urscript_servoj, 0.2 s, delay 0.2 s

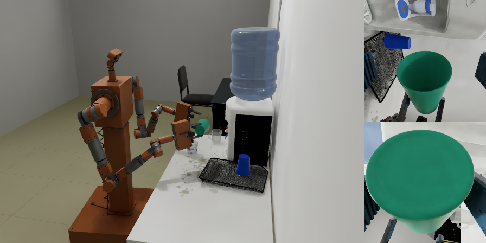R joints 112 -81 -98 -107 49 36 54, 552 -150 228, 85 52 11, 17 -8 -98, 63. L joints -99 -108 148 -118 37 62 -117, 533 -12 231, 88 -46 -13, 16 1 99, 87. Torso joints 0. Base. Camera 641 -1914 922, -10 93 -34, 99 11 0
servoj([1.9607, -1.4063, -1.7035, -1.8599, 0.8539, 0.6209, 0.9406]) # right
rq_move(73) # right
servoj([-1.7331, -1.8911, 2.5812, -2.0660, 0.6398, 1.0878, -2.0389]) # left
rq_move(2) # left
set_torso([0.000])
set_base([0.000, 0.000, 0.0000])

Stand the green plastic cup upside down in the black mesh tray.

servoj([1.9701, -1.4040, -1.6968, -1.8538, 0.8482, 0.6262, 0.9333]) # right
rq_move(84) # right
rq_move(0) # left
set_base([0.000, 0.000, -0.0001])
